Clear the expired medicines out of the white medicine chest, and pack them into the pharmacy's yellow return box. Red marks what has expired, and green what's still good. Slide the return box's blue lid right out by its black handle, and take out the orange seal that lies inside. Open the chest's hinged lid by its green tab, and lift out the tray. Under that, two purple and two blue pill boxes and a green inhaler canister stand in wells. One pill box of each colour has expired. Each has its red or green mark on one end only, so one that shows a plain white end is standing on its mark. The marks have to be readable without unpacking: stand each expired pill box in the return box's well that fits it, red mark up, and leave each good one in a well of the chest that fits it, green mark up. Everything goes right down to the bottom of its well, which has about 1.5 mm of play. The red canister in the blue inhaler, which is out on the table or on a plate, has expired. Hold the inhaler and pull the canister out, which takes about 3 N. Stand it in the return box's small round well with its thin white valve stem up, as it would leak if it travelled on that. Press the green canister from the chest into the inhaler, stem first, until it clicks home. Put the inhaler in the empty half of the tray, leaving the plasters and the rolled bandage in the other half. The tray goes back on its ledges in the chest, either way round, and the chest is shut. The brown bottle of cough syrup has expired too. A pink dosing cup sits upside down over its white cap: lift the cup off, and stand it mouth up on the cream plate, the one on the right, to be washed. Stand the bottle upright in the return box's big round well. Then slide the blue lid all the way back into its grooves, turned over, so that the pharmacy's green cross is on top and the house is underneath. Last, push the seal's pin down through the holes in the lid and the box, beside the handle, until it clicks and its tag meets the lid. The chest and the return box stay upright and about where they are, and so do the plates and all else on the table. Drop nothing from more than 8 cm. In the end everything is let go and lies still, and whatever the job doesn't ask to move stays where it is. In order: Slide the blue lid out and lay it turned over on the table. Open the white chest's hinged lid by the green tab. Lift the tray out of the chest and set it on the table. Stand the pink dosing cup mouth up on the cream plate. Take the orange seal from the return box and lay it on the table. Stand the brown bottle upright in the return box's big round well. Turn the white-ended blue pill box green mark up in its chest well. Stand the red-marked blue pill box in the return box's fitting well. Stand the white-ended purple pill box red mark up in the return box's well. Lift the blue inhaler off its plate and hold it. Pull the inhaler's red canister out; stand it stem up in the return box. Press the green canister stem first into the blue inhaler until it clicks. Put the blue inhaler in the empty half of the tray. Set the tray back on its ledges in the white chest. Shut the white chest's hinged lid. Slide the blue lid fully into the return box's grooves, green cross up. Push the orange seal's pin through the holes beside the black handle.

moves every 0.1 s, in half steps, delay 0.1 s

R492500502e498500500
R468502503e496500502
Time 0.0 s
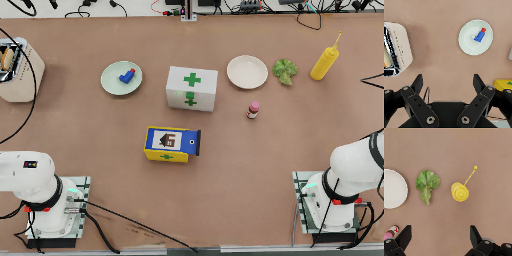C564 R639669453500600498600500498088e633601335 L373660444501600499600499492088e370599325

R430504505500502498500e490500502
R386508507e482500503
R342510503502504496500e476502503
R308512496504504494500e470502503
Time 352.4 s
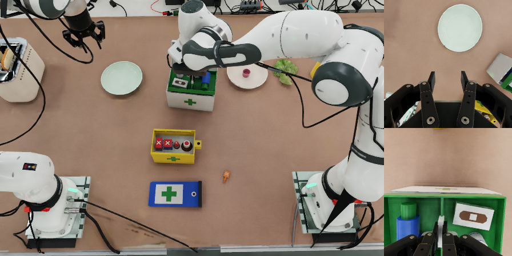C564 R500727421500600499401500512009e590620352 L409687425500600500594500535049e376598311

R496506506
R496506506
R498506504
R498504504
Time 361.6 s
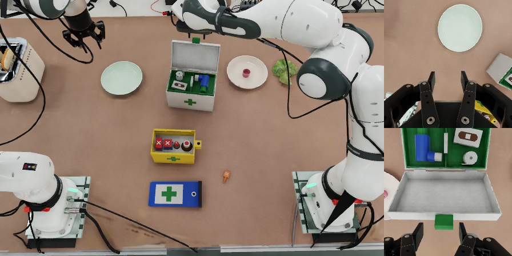C564 R504704457502599516401500512058e588629361 L409687425500600500594500535049e376598311

hold
R498498496
R500498494
R502498492
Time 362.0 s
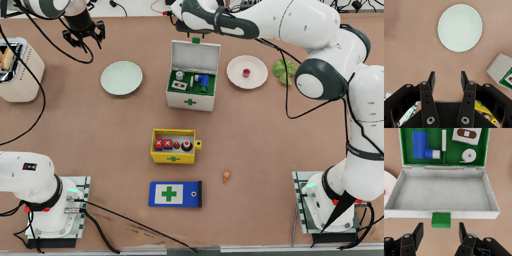C564 R503704458502599517401500512058e587630361 L409687425500600500594500535049e376598311

R502498492
R502500492
R502498494
R502498496
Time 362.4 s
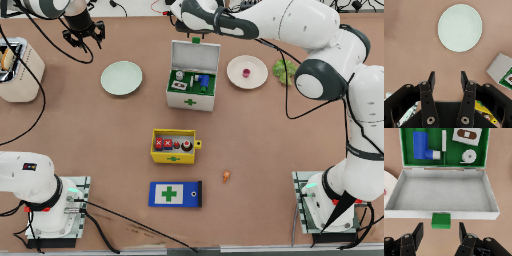C564 R503704458502599516401500512058e587630361 L409687425500600500594500535049e376598311

R502498496
R500498496
hold
hold
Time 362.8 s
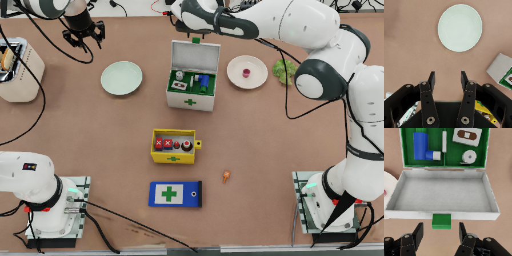C564 R503704457502599516401500512058e587630361 L409687425500600500594500535049e376598311

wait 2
R502512500
R504526502
R504538504
R504550506
R500544508
R496534510
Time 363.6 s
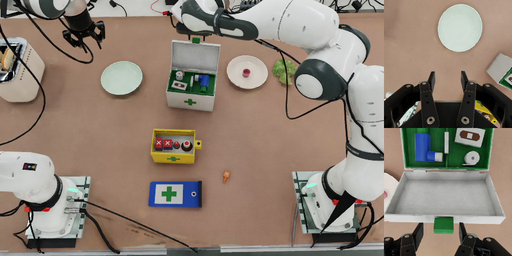C564 R504708457503599515401502512058e587631361 L409687425500600500594500535049e376598311

R494522510
R494514510
R494512510502500504460
R494512510502500504460
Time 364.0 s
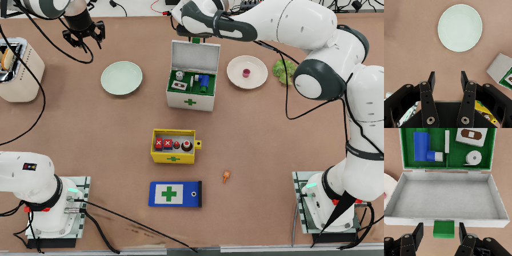C564 R504709457503599515401501512056e586631362 L409687425500600500594500535049e376598311

R496512508502500502460
R498510506500500502460
R500510504500500500467
R500510504500500500467
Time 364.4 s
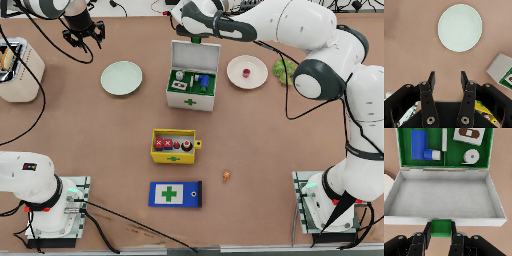C564 R504709458502599515401500512033e587631362 L409687425500600500594500535049e376598311

R500510504500500500467
R500510504
R500510504
R500510502
R500510502
R499502486
R497494470
R496488454
R495480440
R493476424
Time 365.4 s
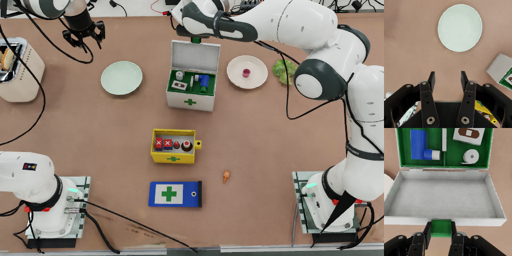C564 R503709457501599516401499512033e587629360 L409687425500600500594500535049e376598311

R492474410496500498490
R491474397494500498490
R491476391492502498490
R491484389490502498490
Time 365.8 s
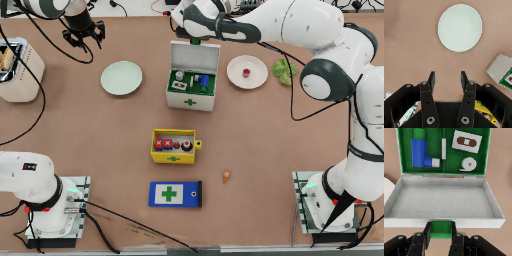C564 R502706451500599516401498511033e589625357 L409687425500600500594500535049e376598311

R491490389490502498490
R491498389490502498490
R491504389490502498490
R491512389490502498490
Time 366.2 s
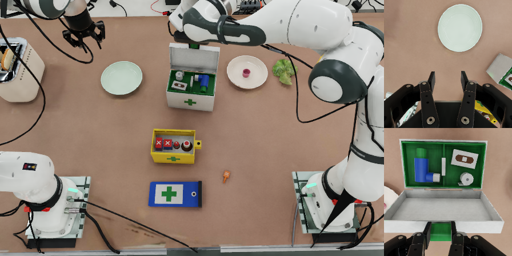C564 R501704442500599515401498511033e591621353 L409687425500600500594500535049e376598311

R493518392490502498490
R493526394490502498490
R493530396490502498490
R494538402490502498490
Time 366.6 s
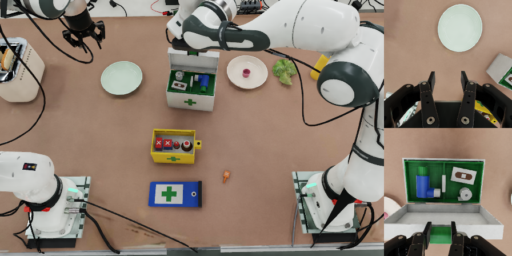C564 R500704432500599512401499511033e592617349 L409687425500600500594500535049e376598311

R494542406490502498490
R494548412490502500490
R496550420490502500490
R497554428492502500490
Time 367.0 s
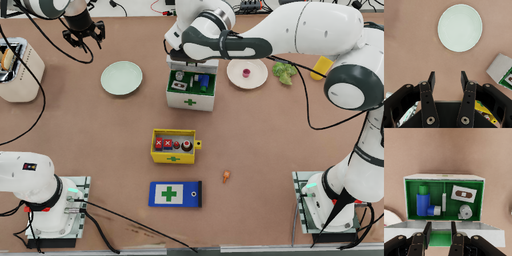C564 R499708421501600509401500511033e593615346 L409687425500600500594500535049e376598311

R497554436494502500490
R498554444
R500554452496504500490
R500554460
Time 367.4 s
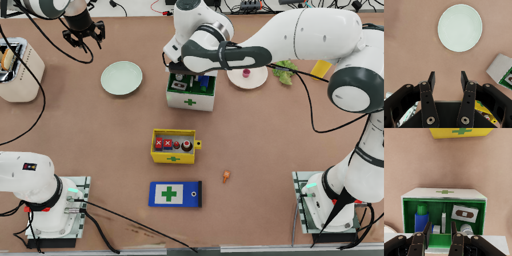C564 R498715412501600505401501510033e593614344 L409687425500600500594500535049e376598311

R501550466498504502490
R501548472498504502490
R503544478
R505540484498504500490
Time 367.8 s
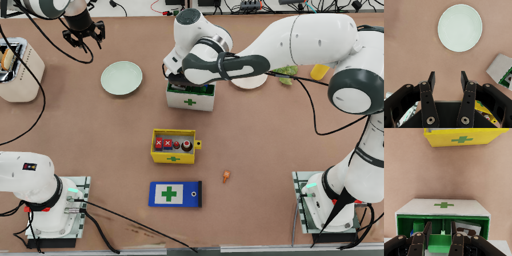C564 R497722407500600504401499510033e593614344 L409687425500600500594500535049e376598311

R505538486
R505538488496504498490
R504538490
R504538492
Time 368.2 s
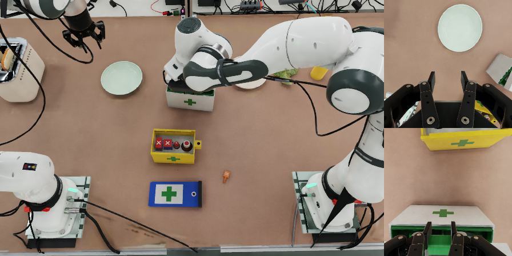C564 R497729404499600502401499511033e592615344 L409687425500600500594500535049e376598311

R506538494
R506526498
R506522500498502498490
R506518502
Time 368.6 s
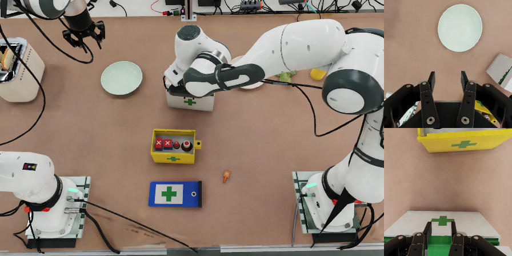C564 R496734402499600501401499511033e590616345 L409687425500600500594500535049e376598311

R506516502
R506510504
R506510504
R506510504
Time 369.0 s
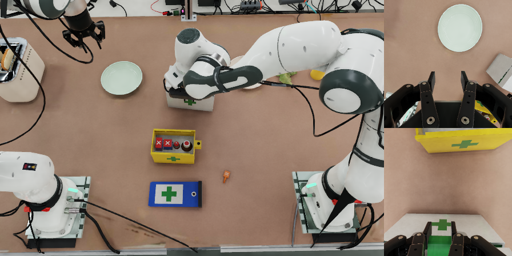C564 R496737402499600501401499511033e590617346 L409687425500600500594500535049e376598311

R506512504498502498490
R506512504
R506506504
R506500504
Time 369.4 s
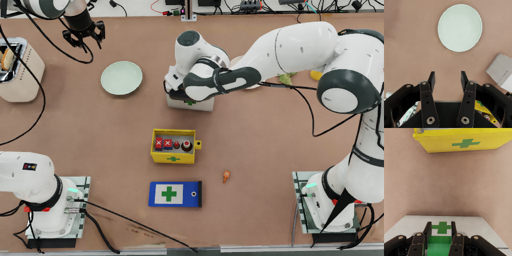C564 R496739401500600500401500511033e589618346 L409687425500600500594500535049e376598311

R506496504
R506496504
R506496504
R506496504
R506496504
R506496504
R506496504
R506496504
R506496504
R506496504
R506496504
R506496504500502498522
R506496504500502498522
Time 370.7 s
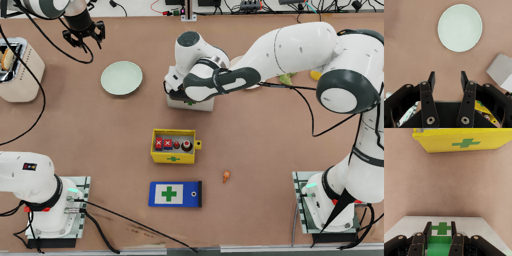C564 R496739401500600500401500511033e589618347 L409687425500600500594500535049e376598311

R506496504500502498522
R506494504500502498515
R500492498
R496492494
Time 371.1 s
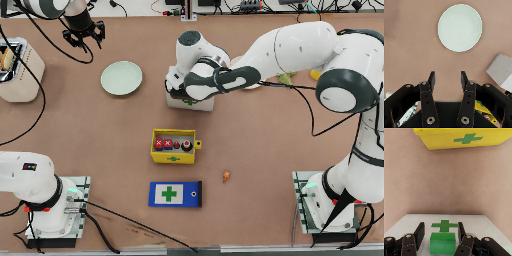C564 R498740403500600500401500512055e589618347 L409687425500600500594500535049e376598311

R496492492
R496492492
R496492494
R498492496
R500492498
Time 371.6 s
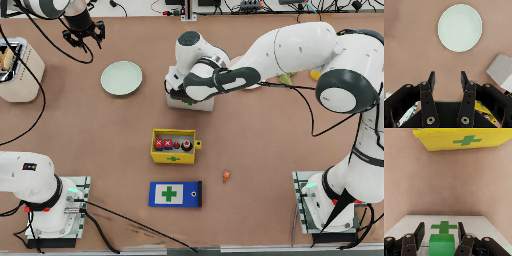C564 R497740402500600500401500512055e589618347 L409687425500600500594500535049e376598311

R502494500
R502470500
R502446500
R502424498
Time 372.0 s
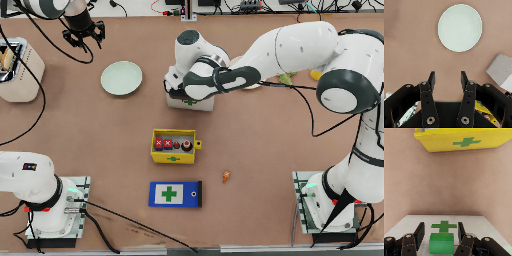C564 R497737402501600500401501512055e590617346 L409687425500600500594500535049e376598311

R502412494
R503428478
R506450462
R509476436498498500500
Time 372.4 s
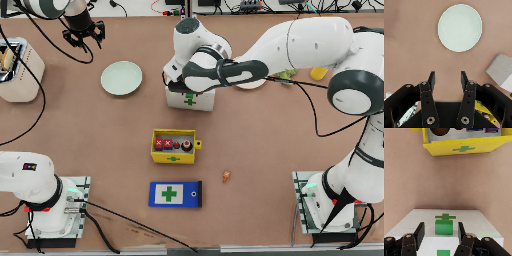C564 R497723400501600501401501511055e593613342 L409687425500600500594500535049e376598311

R514494415498496498500
R520504409
R524504403498496498500
R528500405498496498500
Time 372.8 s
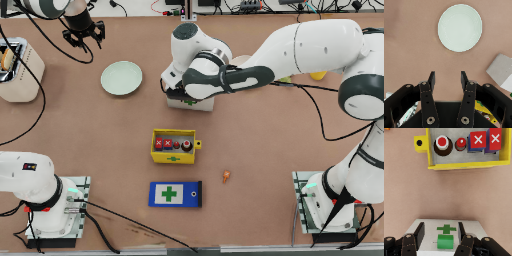C564 R497722388503600500400503509055e595610338 L409687425500600500594500535049e376598311

R528498403500496500500
R525498427
R523498425500496502500
R521500423
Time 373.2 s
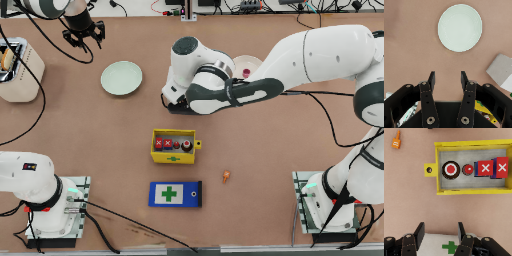C564 R500721375505600500400505507055e599607333 L409687425500600500594500535049e376598311

R522500413500496502500
R517502429
R517500427500496502500
R517500423
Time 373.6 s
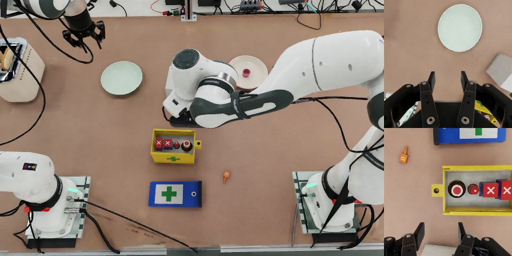C564 R502721362506600500400506504055e602605328 L409687425500600500594500535049e376598311

R518500413500496502500
R517500431
R517502427
R517504425500498502500
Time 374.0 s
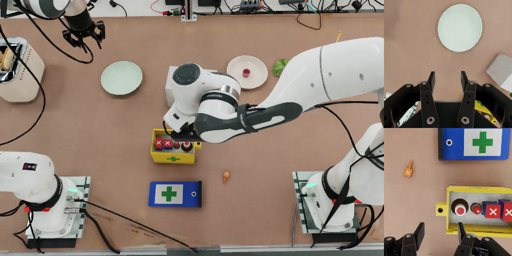C564 R503720352507600500400507503055e604603325 L409687425500600500594500535049e376598311

R518508415
R515508431
R515512429500498504490
R515516425500498504490
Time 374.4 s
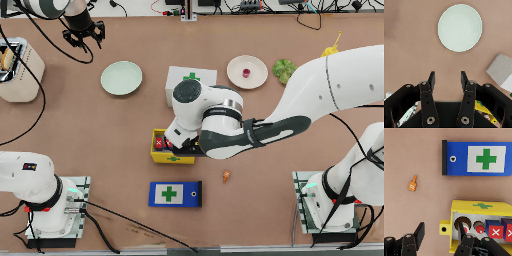C564 R505721340509600500400509501054e606602322 L409687425500600500594500535049e376598311

R514520417500500504491
R509518432
R507524432500500506500
R507528430498500508500
